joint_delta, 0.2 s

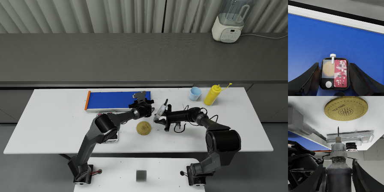R joints 4 91 -40 77 58 51, 267 -91 130, 15 84 -52, -98 18 0, 33. L joints -52 125 -90 57 52 -100, 423 14 69, 70 21 -68, 27 -96 -2, 37. Camera -133 -25 933, 57 1 -82, 1 -100 0

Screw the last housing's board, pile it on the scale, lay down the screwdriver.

R500500500500500500475 L501482505499498501489
